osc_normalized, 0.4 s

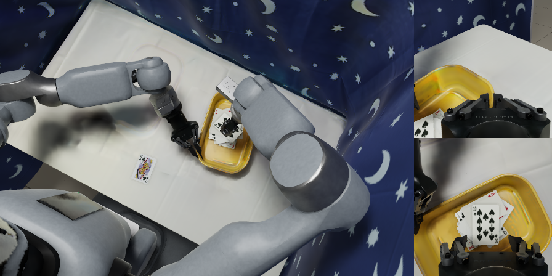R 459 -176 93, 0 9 -100, 96 -28 -3, 69. L 326 -131 60, -40 -72 -57, -80 58 -16, 7. Camera 192 -219 1152, 18 9 -98, 45 -89 0

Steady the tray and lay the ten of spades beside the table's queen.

[-0.001, 0.028, -0.146, 0.000, 0.000, 0.000, -0.33, 0.000, 0.000, 0.000, 0.000, 0.000, 0.000, 1.00]
